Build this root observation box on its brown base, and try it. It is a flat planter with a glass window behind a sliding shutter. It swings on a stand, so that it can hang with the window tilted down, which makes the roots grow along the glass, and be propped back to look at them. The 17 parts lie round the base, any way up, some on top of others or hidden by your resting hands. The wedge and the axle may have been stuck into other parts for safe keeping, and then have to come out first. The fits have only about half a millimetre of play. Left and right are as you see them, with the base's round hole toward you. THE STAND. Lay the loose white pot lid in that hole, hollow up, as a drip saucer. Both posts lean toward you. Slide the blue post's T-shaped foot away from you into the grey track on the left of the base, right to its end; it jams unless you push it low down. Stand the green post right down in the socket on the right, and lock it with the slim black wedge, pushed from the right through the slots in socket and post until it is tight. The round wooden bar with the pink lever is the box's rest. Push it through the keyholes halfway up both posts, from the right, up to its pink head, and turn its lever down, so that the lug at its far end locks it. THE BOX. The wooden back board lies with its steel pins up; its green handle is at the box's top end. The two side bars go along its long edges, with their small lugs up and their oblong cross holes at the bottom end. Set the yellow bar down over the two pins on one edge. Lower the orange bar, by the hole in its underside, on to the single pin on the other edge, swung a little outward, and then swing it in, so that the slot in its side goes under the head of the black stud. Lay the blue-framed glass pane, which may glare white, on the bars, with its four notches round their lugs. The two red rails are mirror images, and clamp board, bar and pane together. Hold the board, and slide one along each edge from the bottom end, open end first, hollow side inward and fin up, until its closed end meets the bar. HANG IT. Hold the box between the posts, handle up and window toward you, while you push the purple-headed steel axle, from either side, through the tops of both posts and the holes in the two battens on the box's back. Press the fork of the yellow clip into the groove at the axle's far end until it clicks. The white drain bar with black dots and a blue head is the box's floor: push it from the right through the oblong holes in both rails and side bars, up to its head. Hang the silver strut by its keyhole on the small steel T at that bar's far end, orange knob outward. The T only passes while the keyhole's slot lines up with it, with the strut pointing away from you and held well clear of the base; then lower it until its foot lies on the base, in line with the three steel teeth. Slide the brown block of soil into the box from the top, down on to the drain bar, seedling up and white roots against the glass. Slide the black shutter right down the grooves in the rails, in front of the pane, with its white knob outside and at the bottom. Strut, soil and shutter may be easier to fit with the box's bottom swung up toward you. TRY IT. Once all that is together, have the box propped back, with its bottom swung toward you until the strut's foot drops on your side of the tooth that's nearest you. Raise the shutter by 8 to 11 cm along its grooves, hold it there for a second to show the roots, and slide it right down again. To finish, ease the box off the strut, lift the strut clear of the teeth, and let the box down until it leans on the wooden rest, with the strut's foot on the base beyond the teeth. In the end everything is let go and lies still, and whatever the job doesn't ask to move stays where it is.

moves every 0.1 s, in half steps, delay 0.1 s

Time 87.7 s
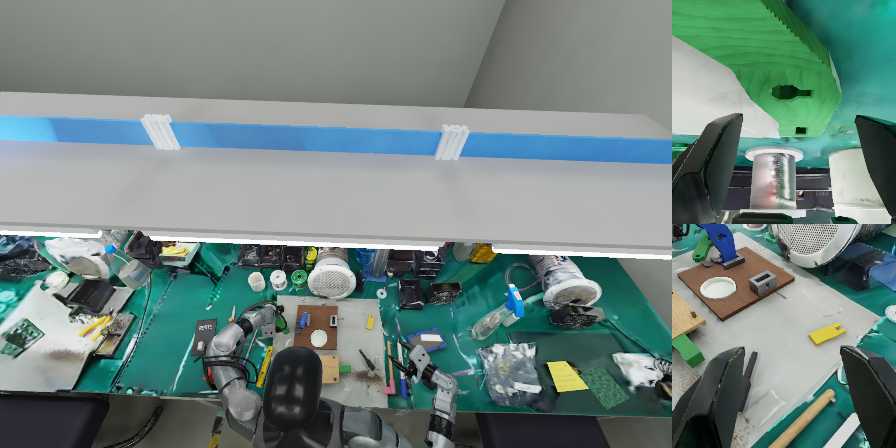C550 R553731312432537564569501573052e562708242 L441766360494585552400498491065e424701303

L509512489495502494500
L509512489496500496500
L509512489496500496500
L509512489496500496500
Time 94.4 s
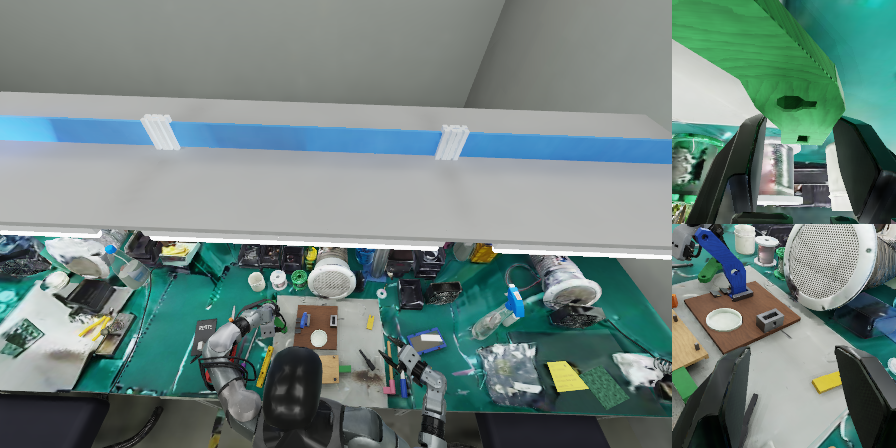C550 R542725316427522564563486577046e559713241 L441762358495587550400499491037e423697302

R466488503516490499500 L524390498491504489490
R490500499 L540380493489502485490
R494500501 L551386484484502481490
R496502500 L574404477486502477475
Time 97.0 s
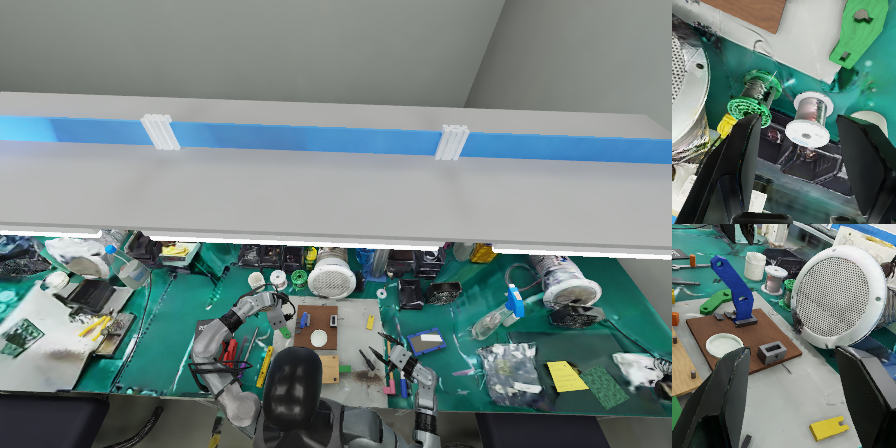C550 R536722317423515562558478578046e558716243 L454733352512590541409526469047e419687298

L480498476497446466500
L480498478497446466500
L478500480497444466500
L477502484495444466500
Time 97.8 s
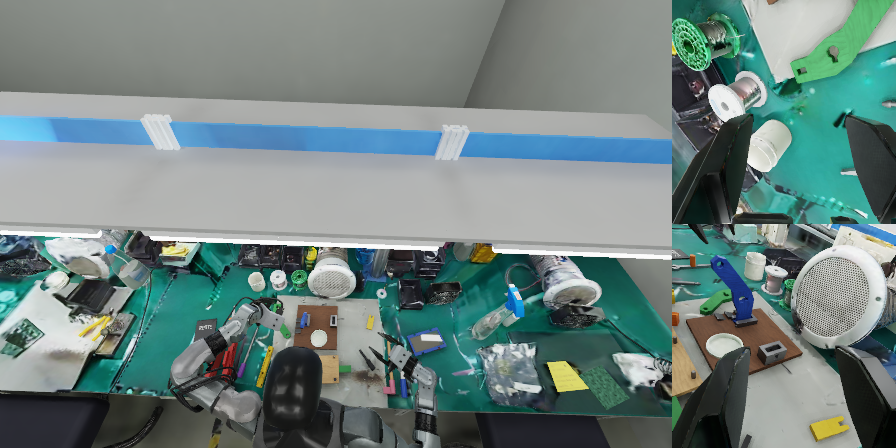C550 R536722317423515562558478578046e558716243 L445735345516588545464548420053e410689287

L481496508499442468500
L481506510495442468500
L483510512493442470500
L487512517493440470500
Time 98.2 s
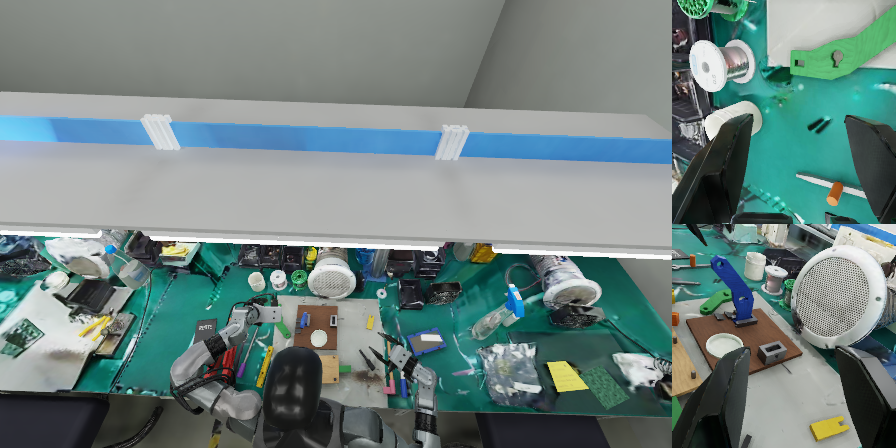C550 R536722317423515562558478578046e558716243 L442736346516586549502549413053e410691287

L488514521493438470500
L490516523493440470500
L492518525495440470500
L494518529496440472500e523548530
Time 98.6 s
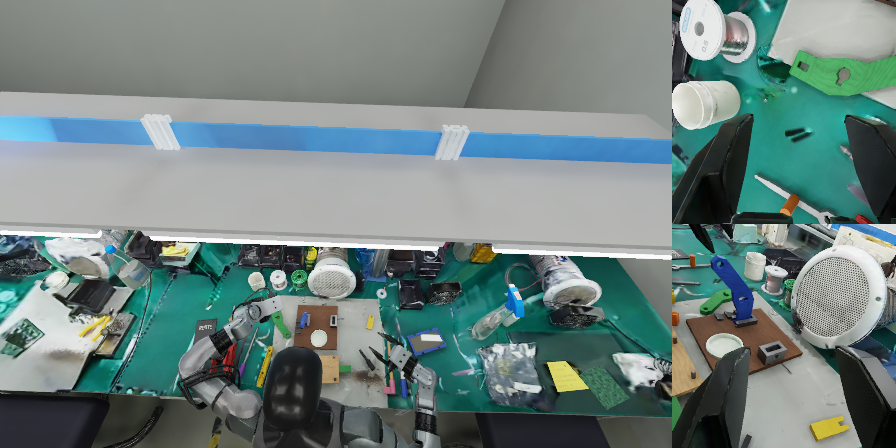C550 R536722317423515562558478578046e558716243 L442739349515585550536542417053e412694291

L497518530496438472500e529552532
L497516532496438472500
L497516530496438472500
L500526526495438470500
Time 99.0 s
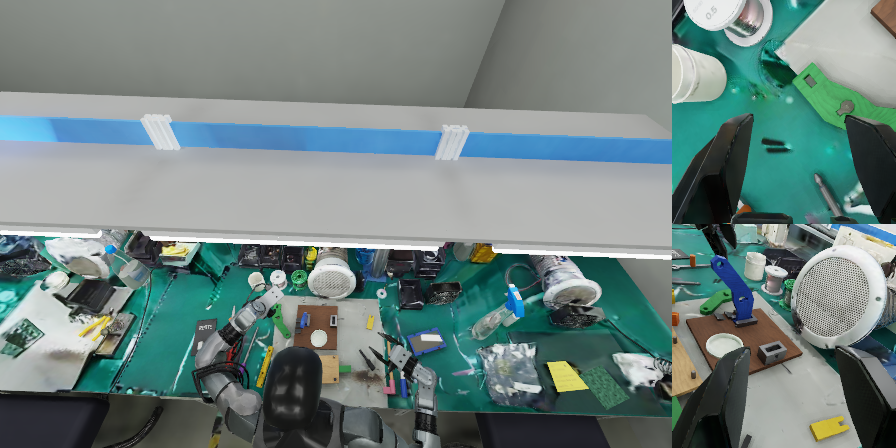C550 R536722317423515562558478578046e558716243 L443744354511585551573529438053e418704297

L502528524495438470500
L504532520495440470500
L505532516496440472500
L505540506496440472500
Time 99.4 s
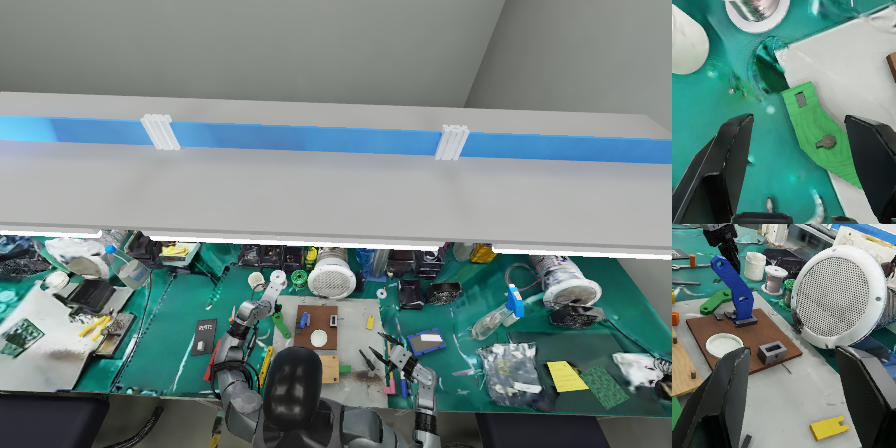C550 R536722317423515562558478578046e558716243 L446751358507586551594512467053e426714300

L506542497498440472500e521548482
L500524498500460482500e503526484
L502502502503482490500
L502494504
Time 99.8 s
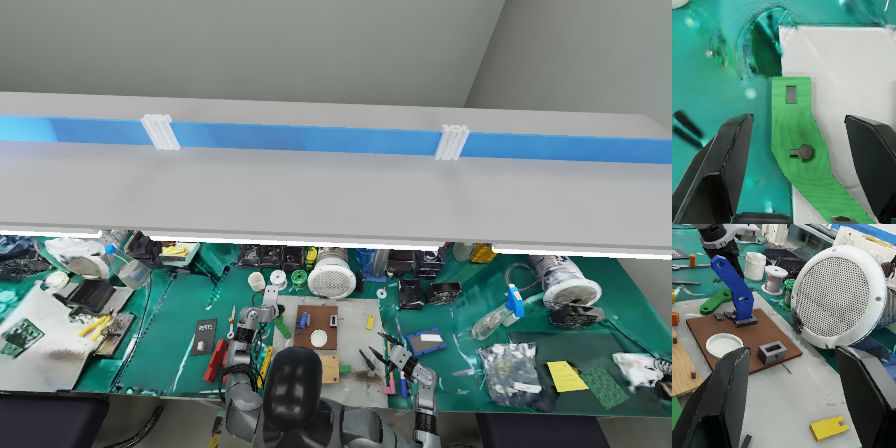C550 R536722317423515562558478578046e558716243 L447758357504586551600497496053e430721298

hold
hold
hold
hold
hold
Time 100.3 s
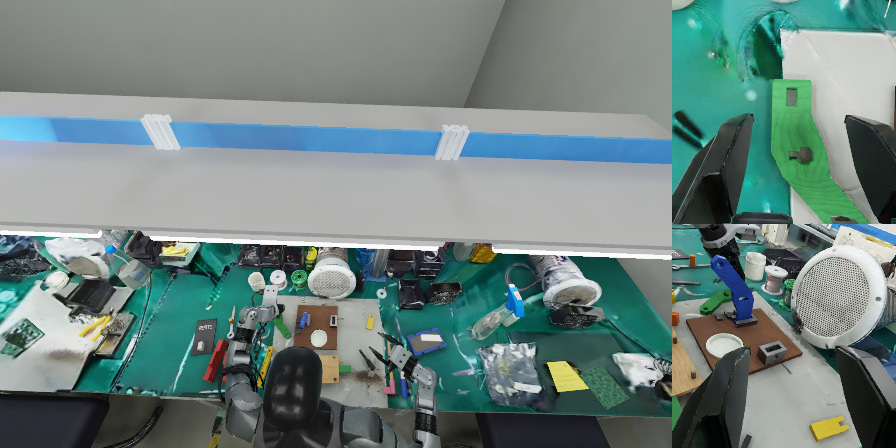C550 R536722317423515562558478578046e558716243 L446758358504586551600497498053e430721298

hold
hold
hold
hold
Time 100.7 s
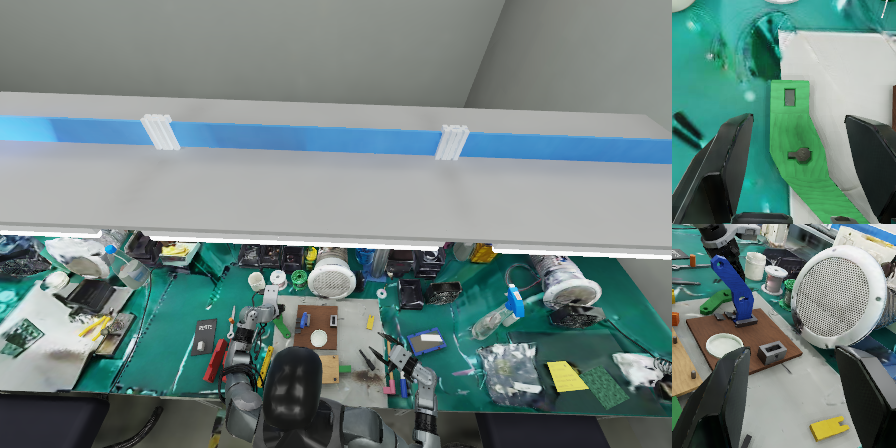C550 R536722317423515562558478578046e558716243 L447758358504586551600497497053e430721298

L500508504
L499514508
L495520510
L495518510500500504500
L495514512
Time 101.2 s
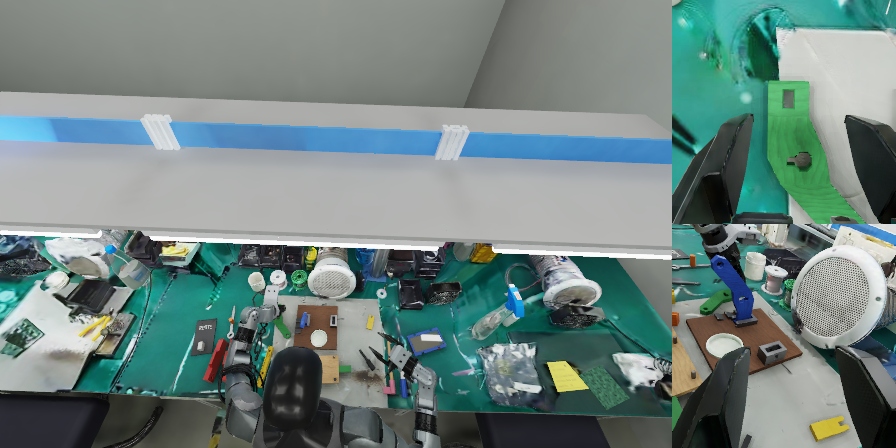C550 R536722317423515562558478578046e558716243 L447760358505586551600496497053e430721298

L497512510
L497510510
L499510510
L501508510
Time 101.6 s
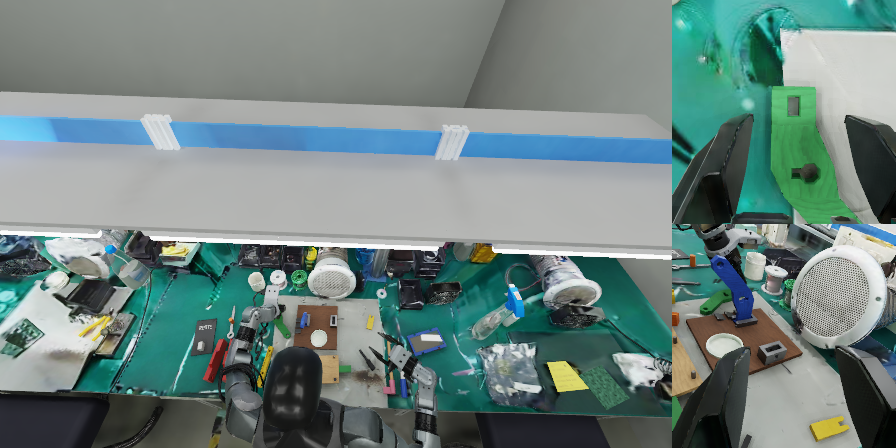C550 R536722317423515562558478578046e558716243 L446762360504586551600498497053e430721298

L501508508
L501506508
L499506508
L499504506
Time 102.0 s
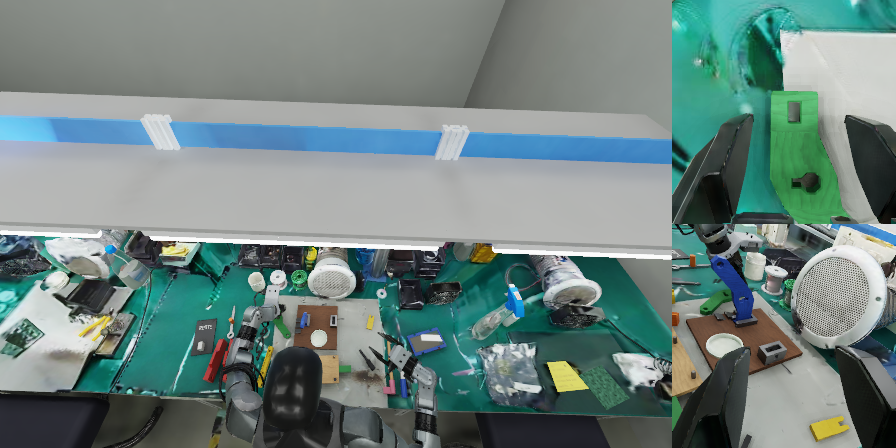C550 R536722317423515562558478578046e558716243 L446764361504586551600498497053e431721299

L501504506
L501504506
L501506508
L501504508
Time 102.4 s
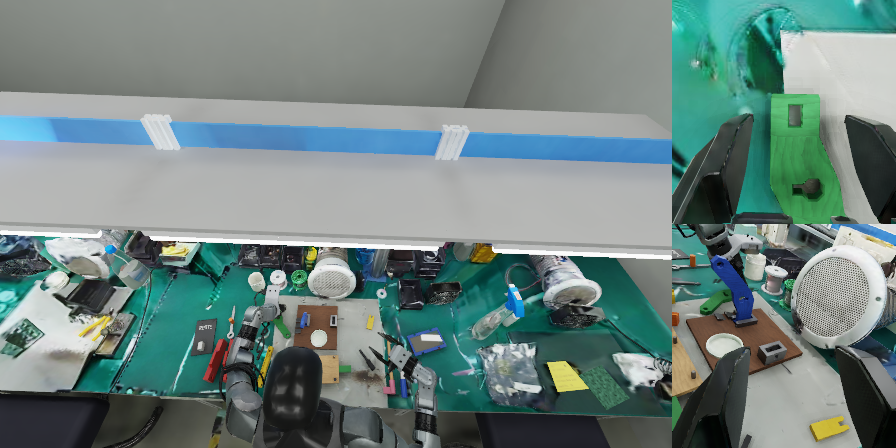C550 R536722317423515562558478578046e558716243 L446765361504586551600498497053e431721299

L501504508
L501504506
L501504508
L501504508
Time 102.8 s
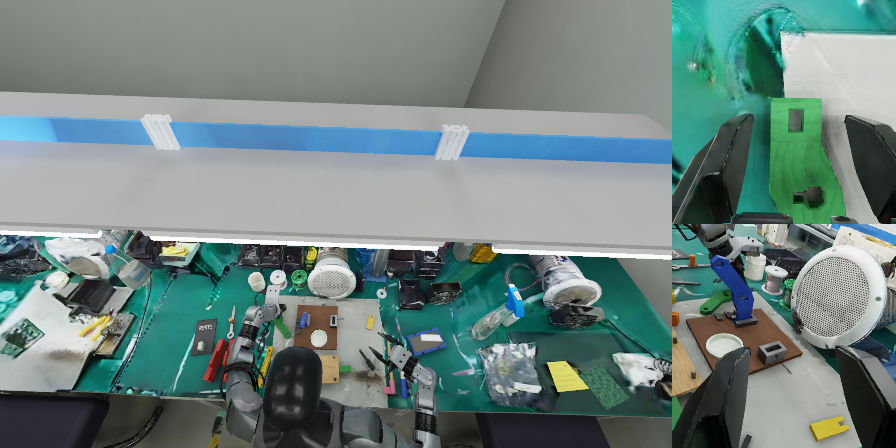C550 R536722317423515562558478578046e558716243 L446766362504586551600498497053e432720299

L501504506
L500502504
L500498504
hold
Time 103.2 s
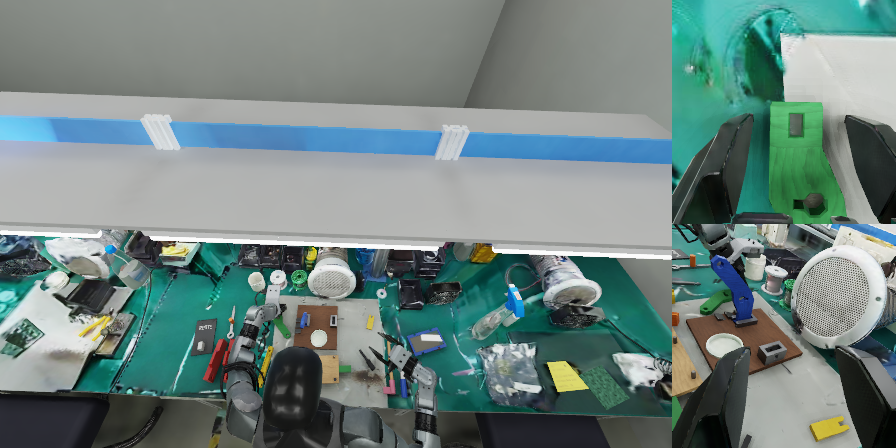C550 R536722317423515562558478578046e558716243 L446767362504586551600498497053e432720300

L500498504
L500498504
L500498504
L500496504
L500496504
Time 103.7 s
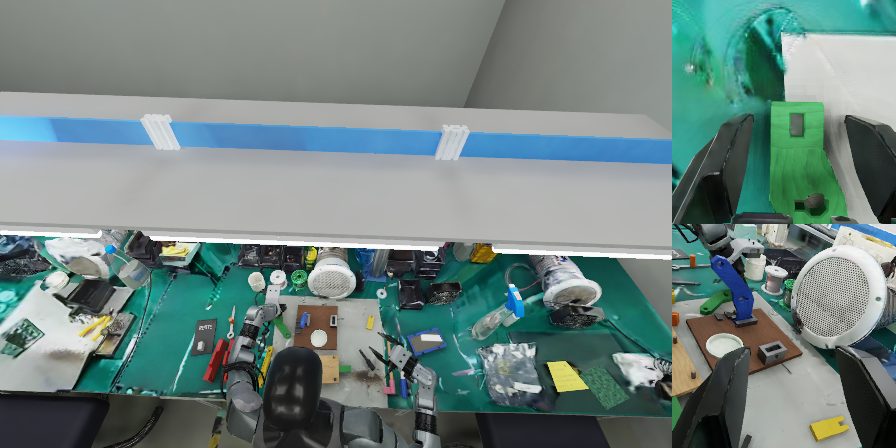C550 R536722317423515562558478578046e558716243 L446767362504586551600498497053e432720300

hold
hold
hold
hold
hold
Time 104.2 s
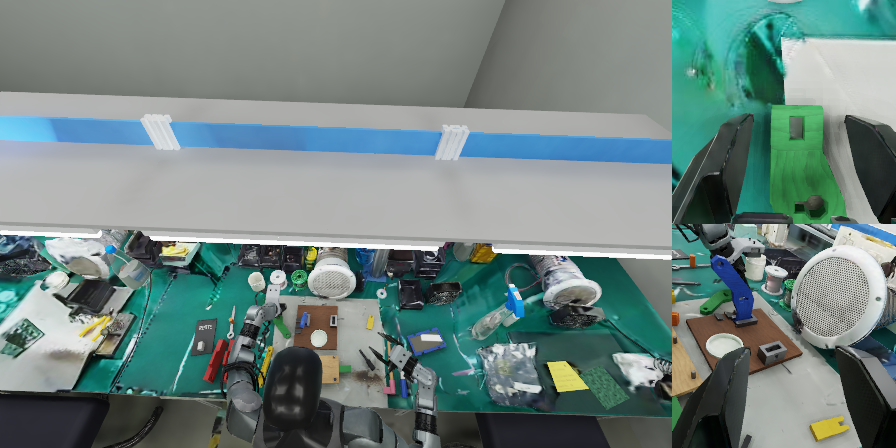C550 R536722317423515562558478578046e558716243 L446767363503586551600498497053e433720300

hold
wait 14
L500500500498500500460
L500500500498500500460
L500502498500500500460
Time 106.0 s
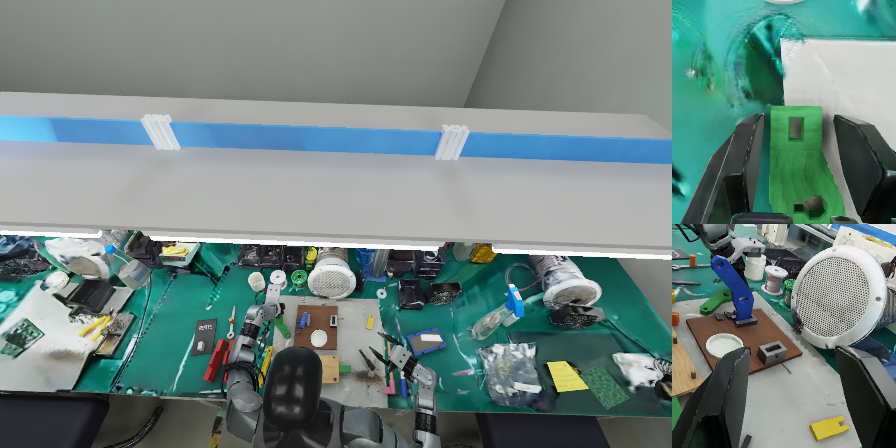C550 R536722317423515562558478578046e558716243 L446767363503586551600498497035e433720300

L500502498500500502471
L500502498500500502471
L500502498500498500471
hold
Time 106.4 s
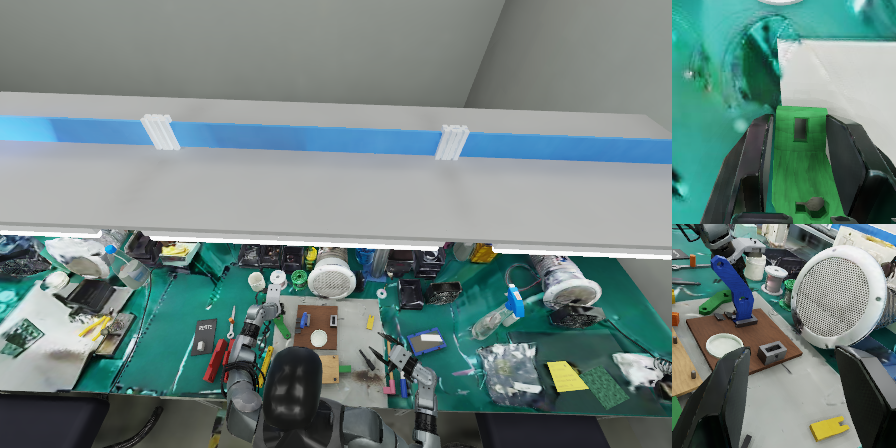C550 R536722317423515562558478578046e558716243 L447766363504586551600498496029e433720300

hold
L498504498
L498504498
hold
hold
L498504498
L498504498
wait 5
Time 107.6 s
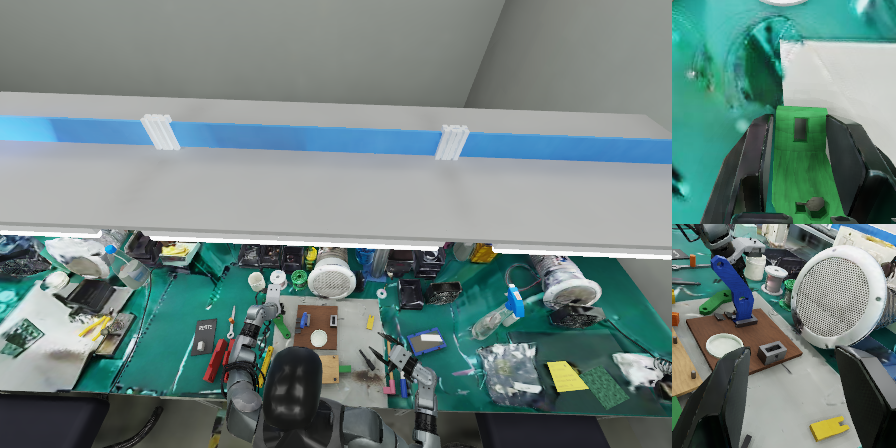C550 R536722317423515562558478578046e558716243 L447766363503586552600498497029e433720300

R479508518508504481500 L500480500
R461516534517506460500 L502456500
R440512545524506448500 L506438501
R436506552527506445500 L510426505504502496490
R432488552536510455500 L507408509526506498490
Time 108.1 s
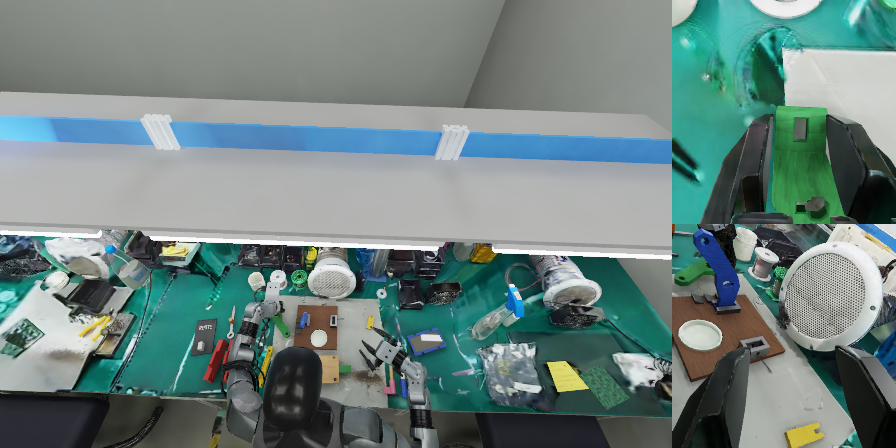C550 R529722323429523566554458573046e559716245 L446760363502586551600499498029e432719301

R432476550545512462500 L507388515548510498490
R439472535552514477500 L509372515564512496490
R448472525555514487500 L511364509568512494490
R461480509558512495500 L508364497569510490490
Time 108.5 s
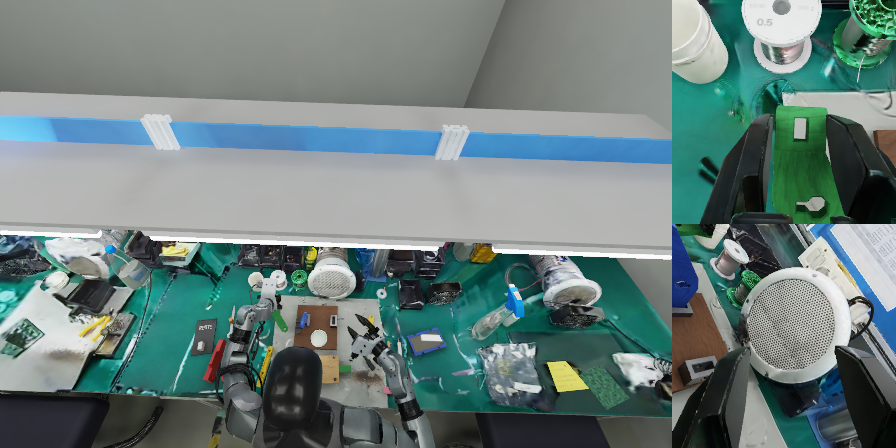C550 R518718331439516577548430553045e558719251 L446744365505571571600500493029e427720296

R464482499562508495500e459546490 L507364487569508490490
R471492488562504493500 L508366475569506486490e482528455
R472500482561500489500 L503364468569504484490e488530455
R472504476559496485500 L502368454569500480490
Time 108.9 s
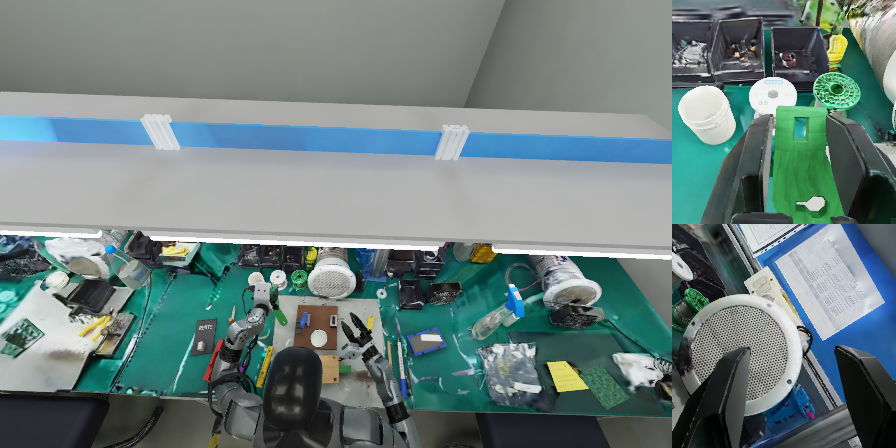C550 R513714332444488582550416521045e552726250 L447723362513538592599497488029e422724288

R470504475559492483500 L503370444567498480490
R470500475559488481500 L518378434566498474490
R470500475556486479500 L526382431564496470490
R472498476554486477500 L548396434559498465490
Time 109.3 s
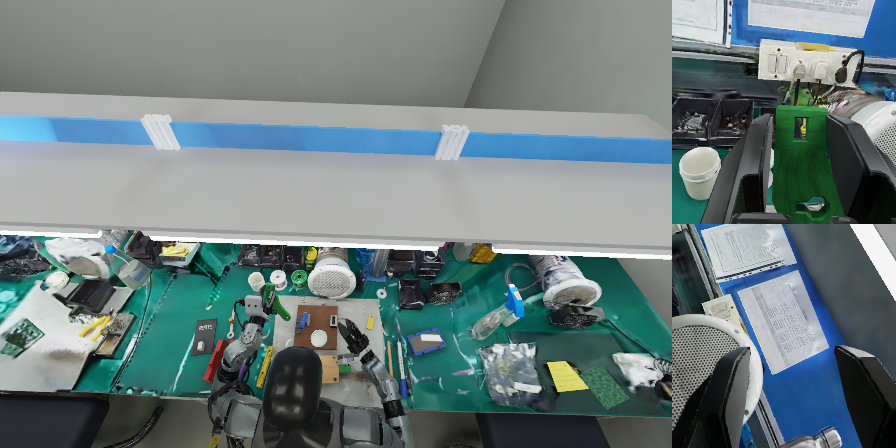C550 R510714328440465572540409490045e549729252 L450703352515500599598487485029e424731280

R472496476554484475500 L567406438555500463490
R481498484535490483500 L592434452545510464490
R489502491515494493500 L609452464539520466490
R494500497 L618478476532536473490
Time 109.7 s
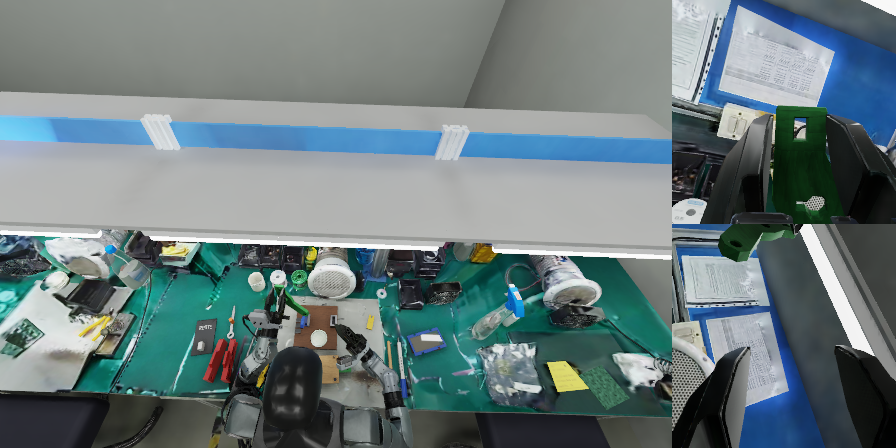C550 R506713325431456557531410468045e549729256 L460689344512470594594472479029e434737279

R496500498 L619498482526548478490
R496498498 L605518481521556482490
R494498499 L590530478517560482490
R494498499 L553522483509540489490
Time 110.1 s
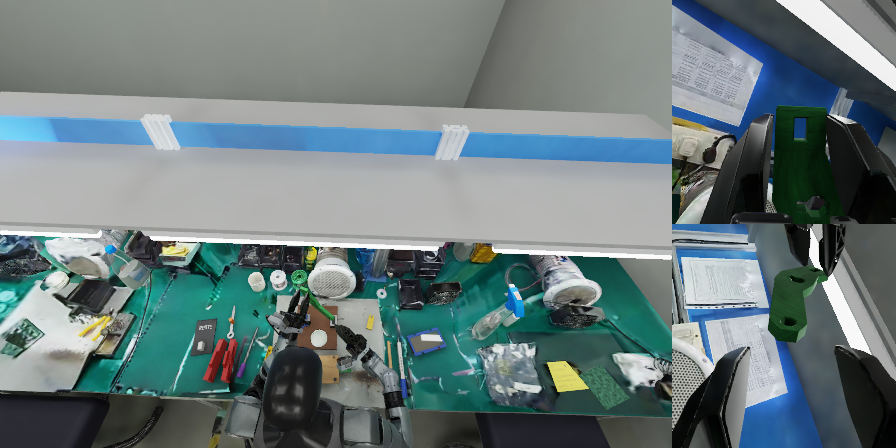C550 R506714325430456556531411467045e549729256 L482688340532450581577464447029e443741276

R494498499 L525510490503520492490
R494498499 L509502493500508496490
R494498499 L506502495
R496498498 L506502495
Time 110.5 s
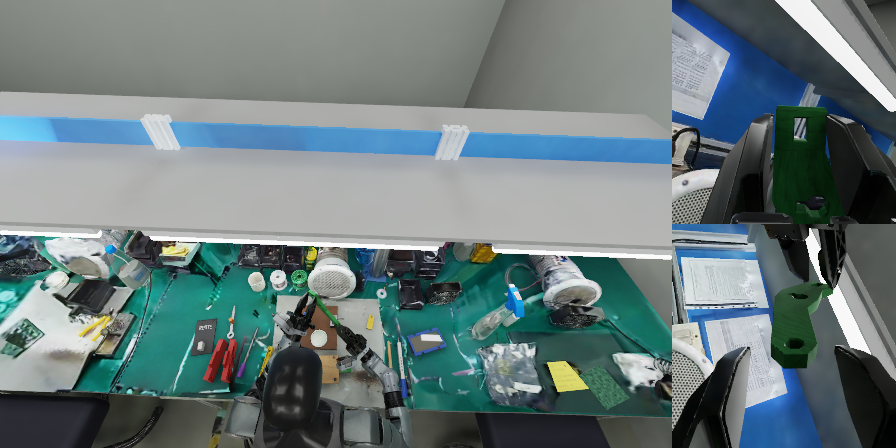C550 R506713325430455556531411467045e549729256 L486690339539446575569463437029e443741275

R496500498 L504502496
L504502496
L504502496
L504502496
L504502496
L504502496
L504500496
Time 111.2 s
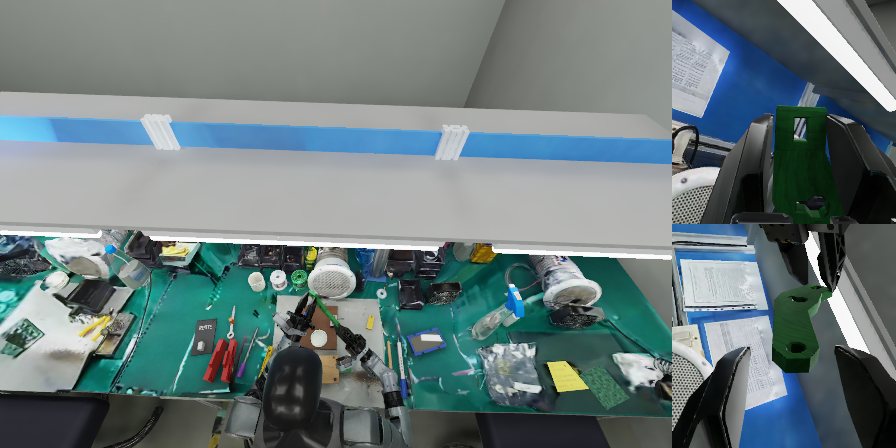C550 R506713325430455555531411467045e549729256 L486690339539447575568462437029e443741275

L504500496
L504500498
L504502498
L504502498
R495494506 L504502498
R489490511 L504502498
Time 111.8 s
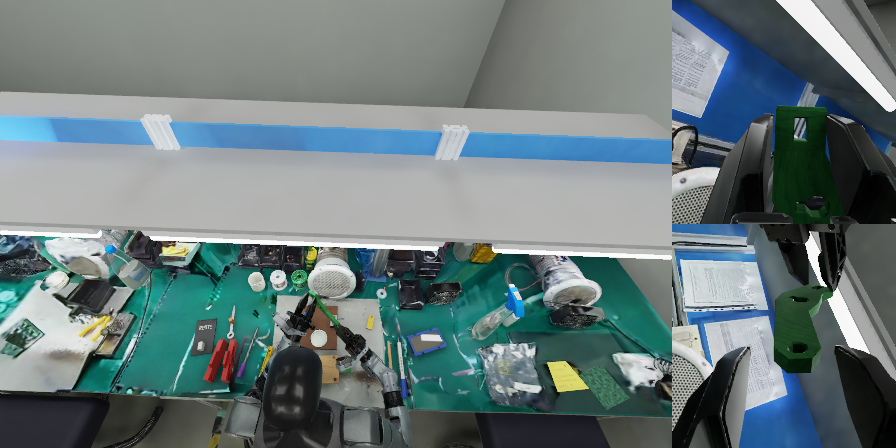C550 R505713325430455555531411467045e549730257 L486690339540447575568462437029e443741275

R485488515498502500500 L504502498
R487488515 L504502498
R491490511 L504502498
R491492511
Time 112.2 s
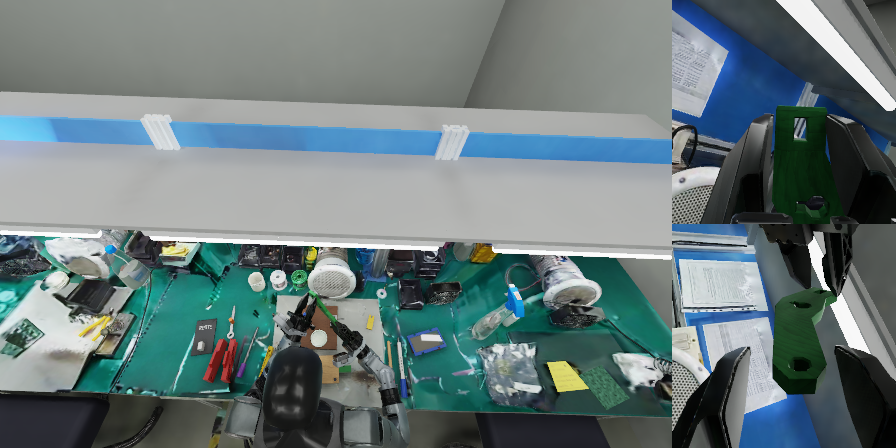C550 R503712327430456556530411467045e548730258 L486690339540447575568462437029e443741275

R491492511
R491492511
R493492509
R495494506498502502500
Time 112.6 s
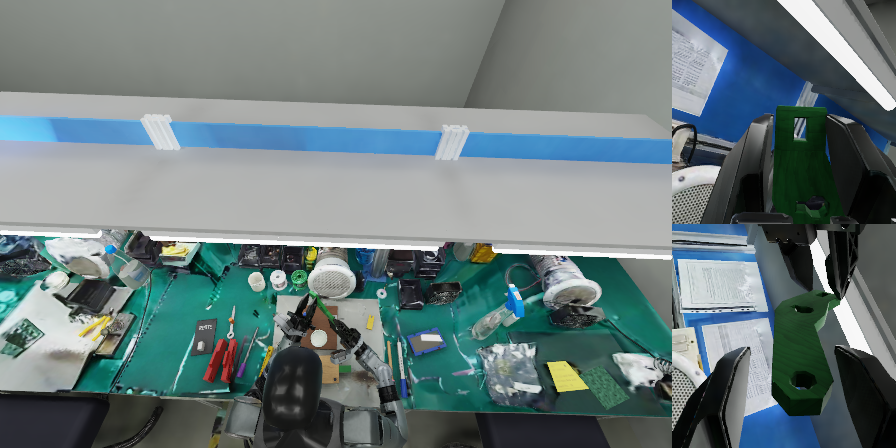C550 R501710329430456556530411467045e547731260 L486690339540447575568462437029e443741275

R495494506
R495494506
R495494506
R496494504
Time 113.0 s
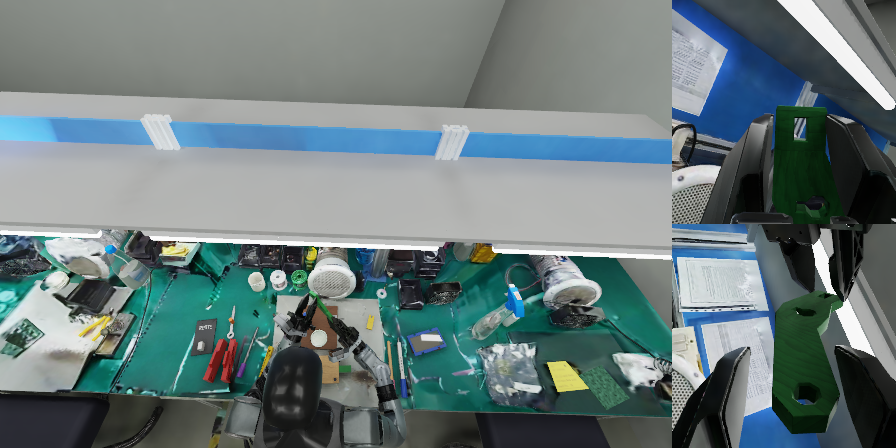C550 R500710330430456557530411467045e546731261 L487690338540447575567462437029e443741274

R496494504
R494494505
R495494506
R495494506
